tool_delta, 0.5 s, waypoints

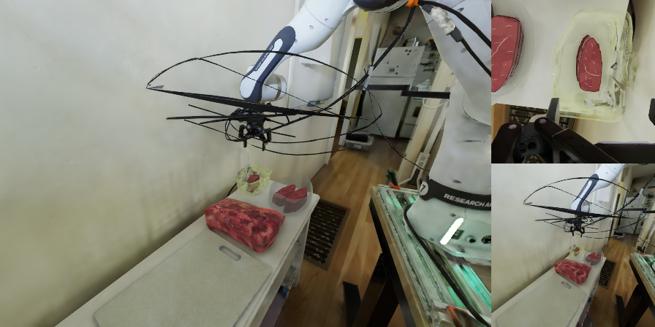R 44 310 858, 0 100 0, -90 0 44, 88. Camera 523, 0 41 91, 100 -1 0

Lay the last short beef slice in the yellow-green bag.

R499501500501500500499
